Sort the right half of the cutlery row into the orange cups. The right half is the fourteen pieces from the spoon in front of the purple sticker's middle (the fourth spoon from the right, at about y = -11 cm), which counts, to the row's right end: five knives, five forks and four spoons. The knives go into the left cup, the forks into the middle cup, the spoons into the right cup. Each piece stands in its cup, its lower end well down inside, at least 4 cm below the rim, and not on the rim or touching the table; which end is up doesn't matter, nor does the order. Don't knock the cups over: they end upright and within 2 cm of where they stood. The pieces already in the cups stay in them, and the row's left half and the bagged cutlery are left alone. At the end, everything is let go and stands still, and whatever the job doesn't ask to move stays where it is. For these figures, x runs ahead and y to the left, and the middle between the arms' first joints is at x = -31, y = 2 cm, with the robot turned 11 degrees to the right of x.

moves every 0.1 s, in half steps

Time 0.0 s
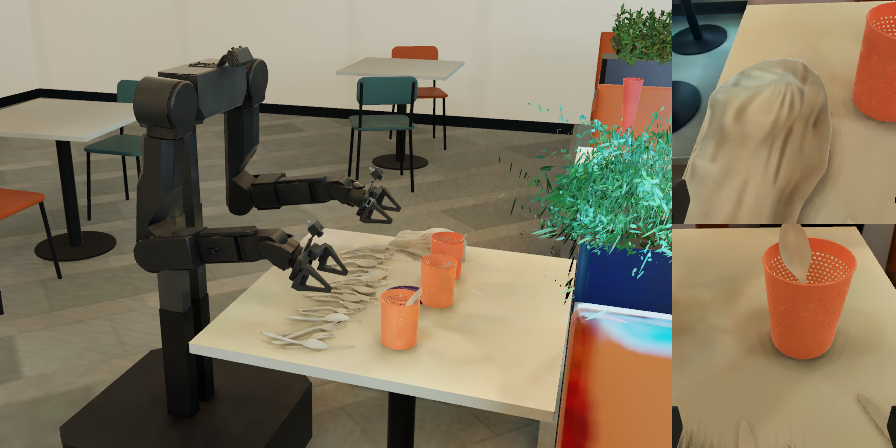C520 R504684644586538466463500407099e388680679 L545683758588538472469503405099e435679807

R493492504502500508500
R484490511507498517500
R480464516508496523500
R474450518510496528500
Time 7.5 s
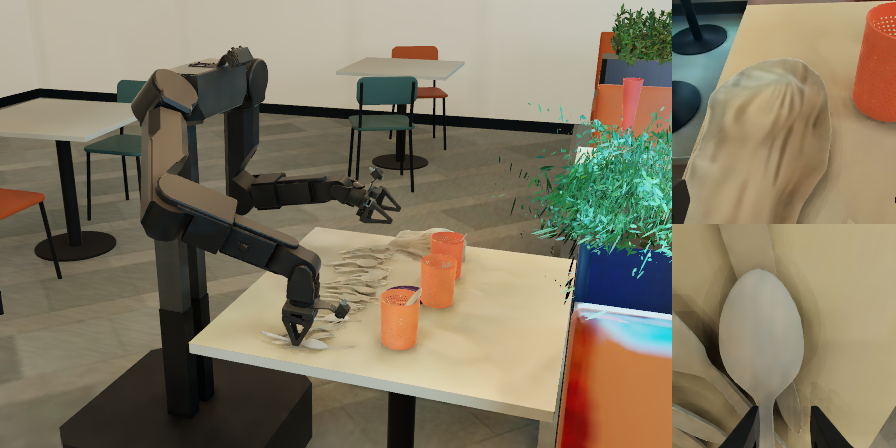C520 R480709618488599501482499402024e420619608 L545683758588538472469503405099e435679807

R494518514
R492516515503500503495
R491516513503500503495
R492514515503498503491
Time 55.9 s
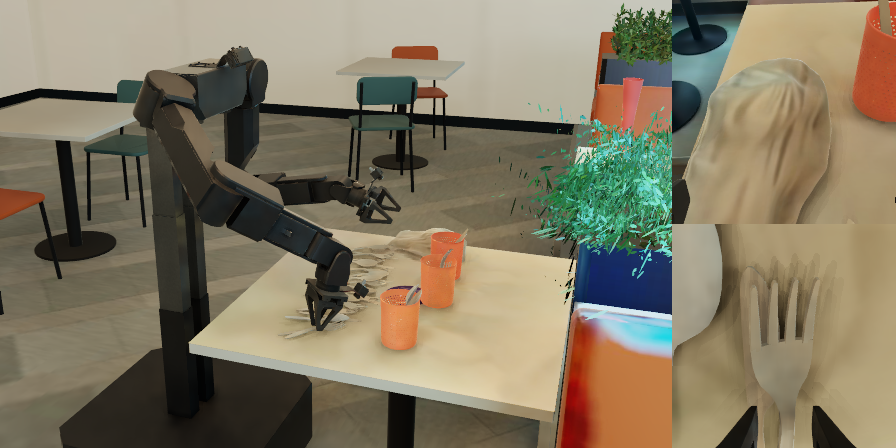C520 R491709636476596490542501409026e446614617 L545683758588538472469503405099e435679807

R501504498
R500506500
R499508502
R499508504
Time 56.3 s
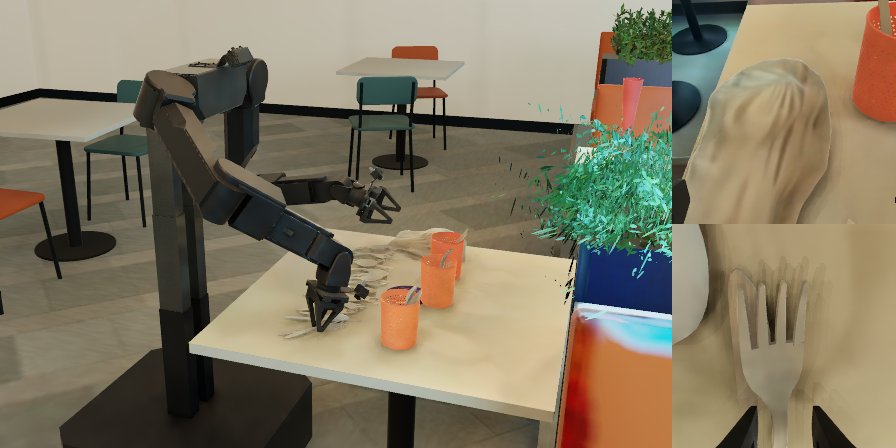C520 R491710635476596488543500410026e447613617 L545683758588538472469503405099e435679807

R497508505500500500495
R497508503501500502495
R495506505501500502491e507498504
R497506503500500500491
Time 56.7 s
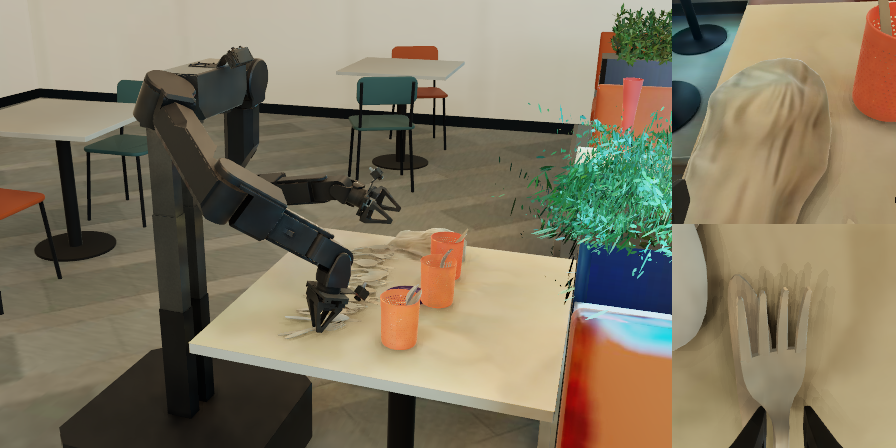C520 R491711635476596488542500409015e448613618 L545683758588538472469503405099e435679807

R497502505500498500492
R501498504500498500494
R499500504500500500495
R501502502500500500495
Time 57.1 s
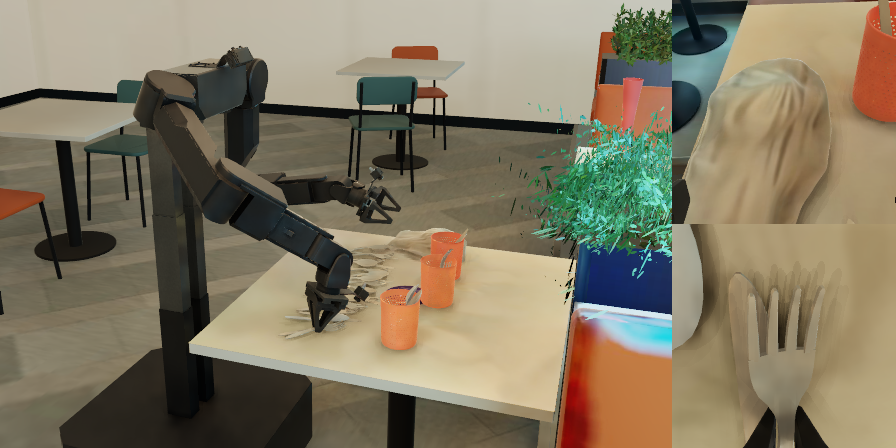C520 R491711635476596488542499409008e448613618 L545683758588538472469503405099e435679807

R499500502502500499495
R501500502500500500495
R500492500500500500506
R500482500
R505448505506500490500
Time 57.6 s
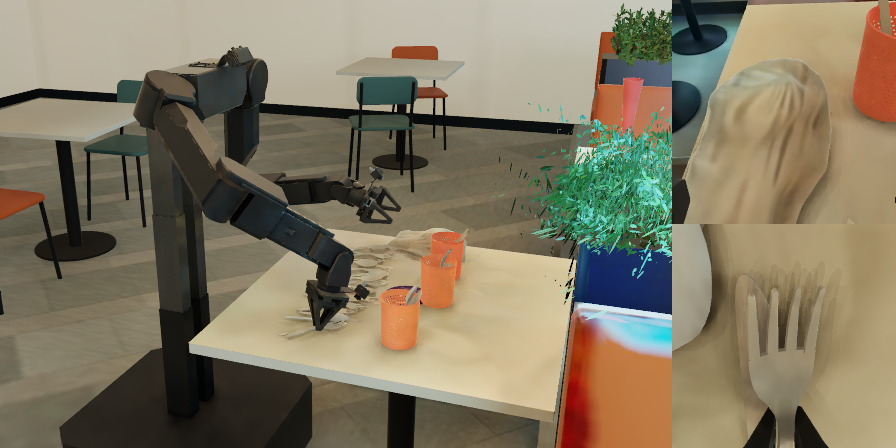C520 R491710636476596488543499410008e448612618 L545683758588538472469503405099e435679807

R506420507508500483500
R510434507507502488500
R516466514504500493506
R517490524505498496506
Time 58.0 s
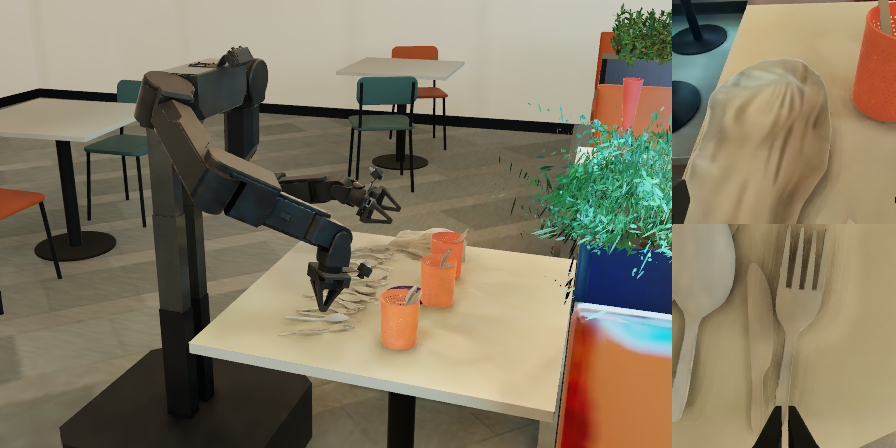C520 R494699637484598491542498409002e444606614 L545683758588538472469503405099e435679807

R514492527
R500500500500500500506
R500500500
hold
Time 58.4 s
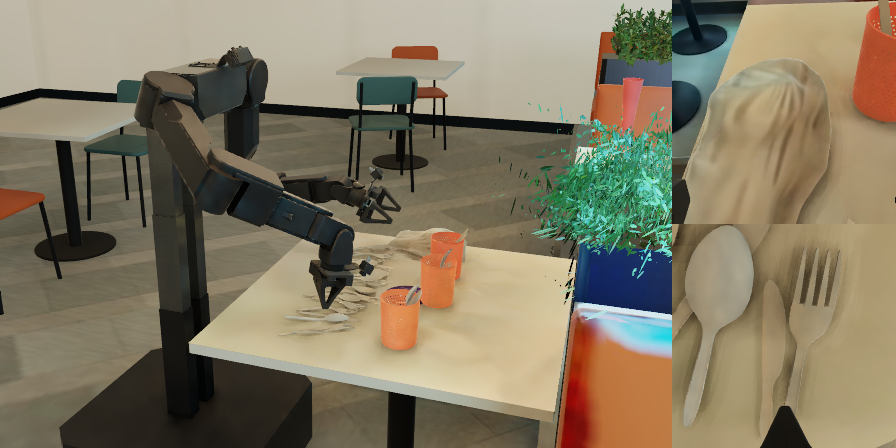C520 R495699639484598492543499410000e445607614 L545683758588538472469503405099e435679807

hold
R510502497504504493519
R519506493507510488519
R517510485508514485531
R516514483508514485520
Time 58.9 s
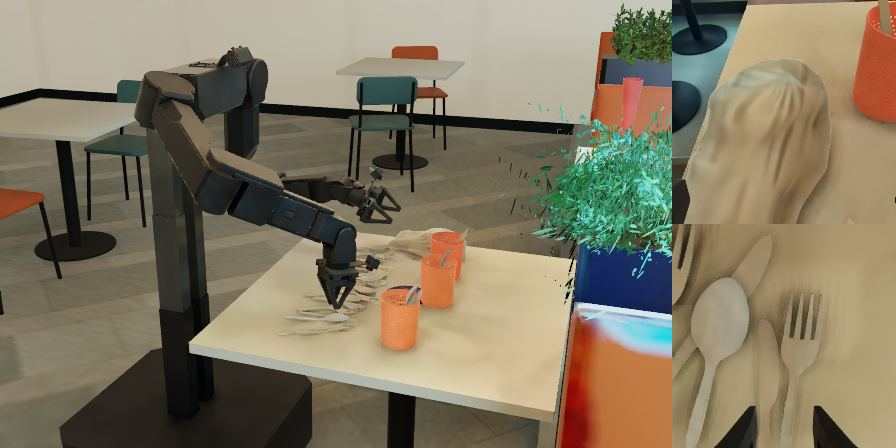C520 R501698640495600497540499408031e444607614 L545683758588538472469503405099e435679807

R502520479507516490512
R501520475506516492500
R500528479503512497500
R500536484502508499500
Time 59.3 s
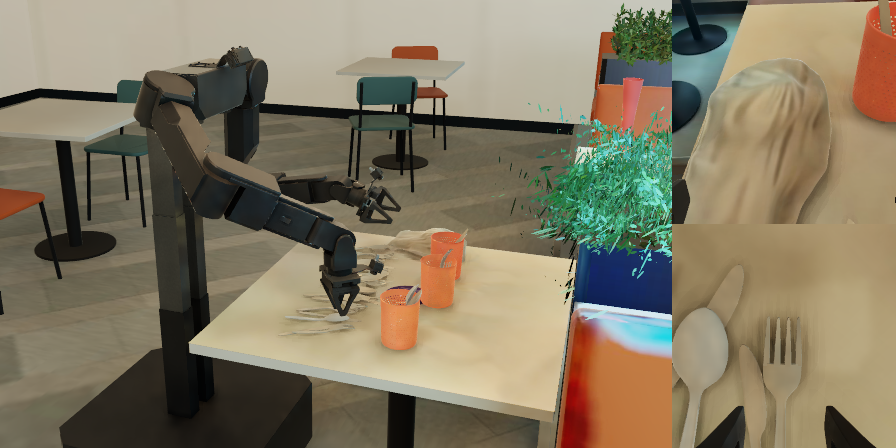C520 R504701638502600500533500406038e443609614 L545683758588538472469503405099e435679807

R496538495
R496536509
R499528513
R495526505
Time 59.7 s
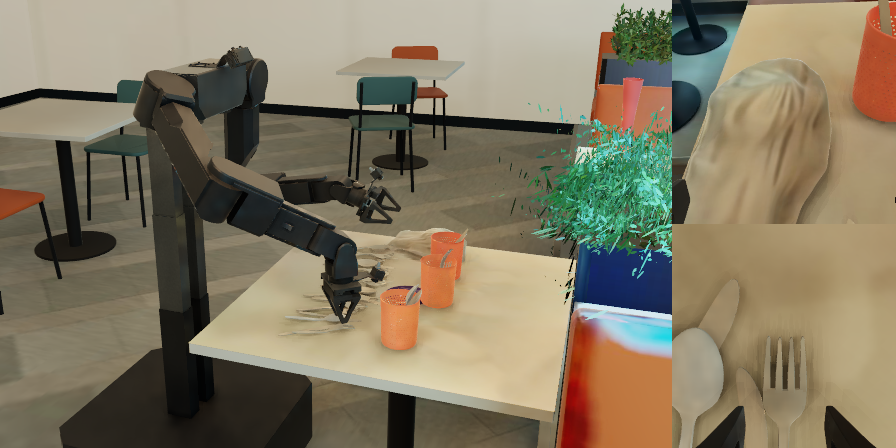C520 R505706639502600501533500406038e445612616 L545683758588538472469503405099e435679807

R493518498
R491514496
R491510498
R491510498
R491510498
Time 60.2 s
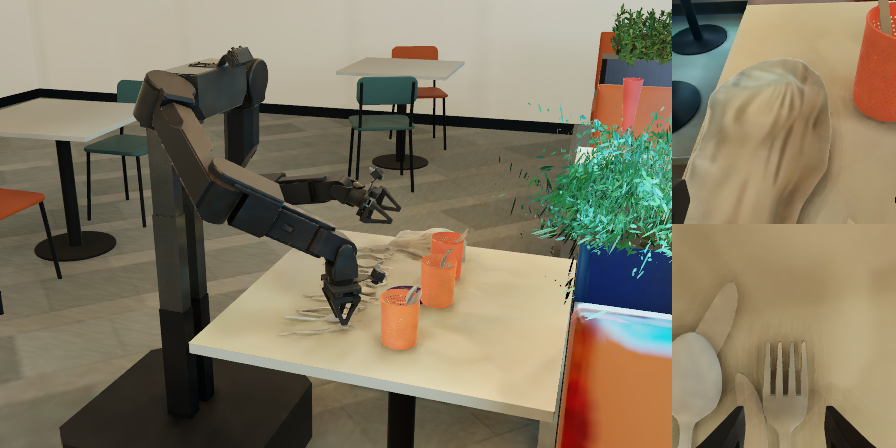C520 R505707639501600501532501405038e445612616 L545683758588538472469503405099e435679807

R493508498
R498504499
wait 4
R498502501
R498502499
R498506499498502501500
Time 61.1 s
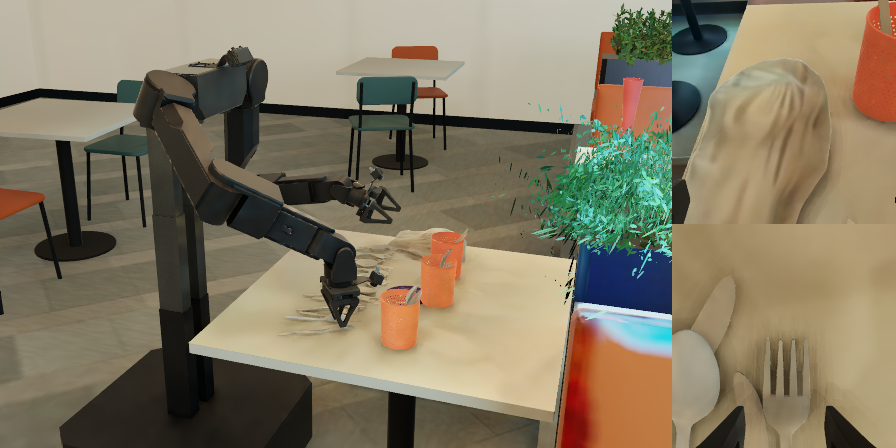C520 R504708639501600501532501405038e445613616 L545683758588538472469503405099e435679807

R499506496
R500510500
R502510501
R501512502
